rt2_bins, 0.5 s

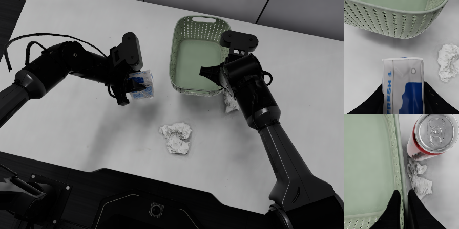R 416 -94 177, 37 3 -93, 5 -100 -1, 3. L 345 119 174, 25 -54 -81, -90 -44 2, 31. Camera 109 -31 847, 25 7 -97, 26 -96 0

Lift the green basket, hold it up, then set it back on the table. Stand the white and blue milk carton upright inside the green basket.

0 129 128 129 128 128 128 255 129 128 128 128 128 128 255
